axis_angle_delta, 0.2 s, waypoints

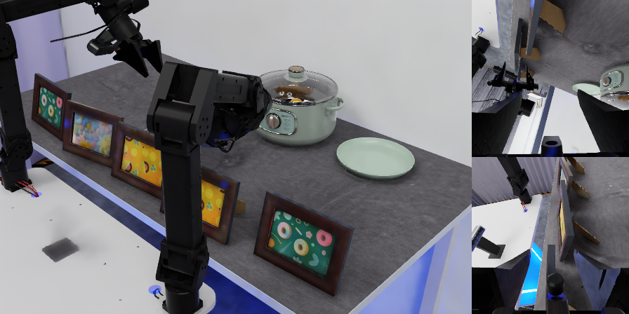R 221 -76 166, -23 80 -56, 96 9 -27, 61. L 294 108 269, 9 -69 -71, 88 40 -27, 79. Camera -496 -897 772, 63 59 -50, 68 -73 1

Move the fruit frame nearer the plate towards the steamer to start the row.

right position: -0.3 0.3 -0.7; rotation: 0.19 -0.34 -0.92 0.1; gripper: 6.2
left rotation: 0.50 0.81 -0.30 0.1; gripper: 8.0
